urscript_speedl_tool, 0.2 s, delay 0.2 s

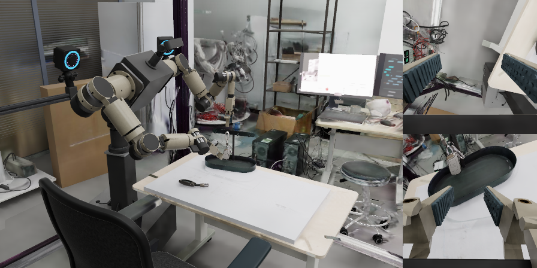R 89 770 1782, 40 63 66, 72 23 -66, 41. L 175 738 2197, -3 100 -1, -31 -2 -95, 76. Camera 884, 0 34 94, 100 0 0

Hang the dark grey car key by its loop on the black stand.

speedl(in_tool([-0.149, 0.080, -0.073, -0.60, -0.82, 0.83]), a=5) # right
rq_move(110) # right
speedl(in_tool([0.000, 0.000, 0.000, 0.00, 0.00, 0.00]), a=5) # left
rq_move(0) # left
